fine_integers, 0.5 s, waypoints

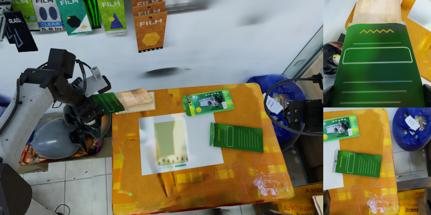R 267 -351 317, 45 0 -89, 1 -100 1, 98. L 378 222 151, 20 -28 -94, -81 -59 0, 89. Camera 47 5 843, 41 0 -91, -1 -100 0
26743,-35062,31663,30501,228,7298,9762,37808,22186,15094,26218,-13395,4676,8851

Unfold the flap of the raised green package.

26769,-35043,31661,30499,229,7302,9787,33686,27125,13864,25032,-13254,6493,8480
